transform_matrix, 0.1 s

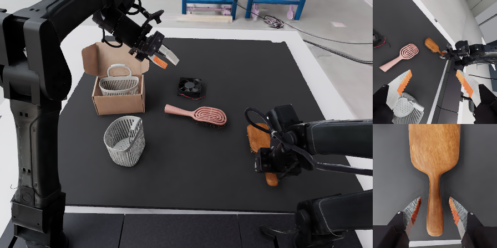R 213 -254 38, 35 -3 -94, -6 -100 1, 57. L 372 42 289, -10 -79 -60, -74 -35 58, 90. Camera -206 0 627, 71 -2 -70, -1 -100 2
right matrix: 0.934 -0.065 0.350 0.213 -0.058 -0.998 -0.031 -0.254 0.351 0.009 -0.936 0.038; gripper: 0.057
left matrix: 0.667 -0.739 -0.096 0.372 -0.499 -0.348 -0.794 0.042 0.553 0.577 -0.601 0.289; gripper: 0.090

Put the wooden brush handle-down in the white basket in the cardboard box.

right matrix: 0.940 -0.048 0.338 0.211 -0.045 -0.999 -0.018 -0.252 0.338 0.002 -0.941 0.035; gripper: 0.058
left matrix: 0.667 -0.739 -0.096 0.371 -0.499 -0.346 -0.795 0.042 0.554 0.578 -0.599 0.289
